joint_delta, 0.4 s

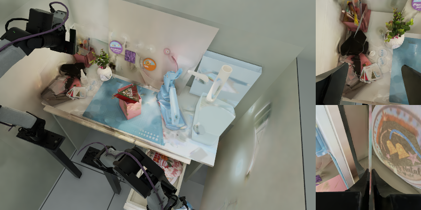R joints -110 124 54 -32 -56 -14, 47 -441 -27, 82 -17 -55, -53 12 -84, 3. L joints -7 71 81 -46 -10 -7, 340 151 308, 81 7 -58, 8 -100 0, 87. Camera -215 -409 958, 54 10 -84, 33 -94 9

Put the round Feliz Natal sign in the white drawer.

R520600661298513382497 L500500500500500500501
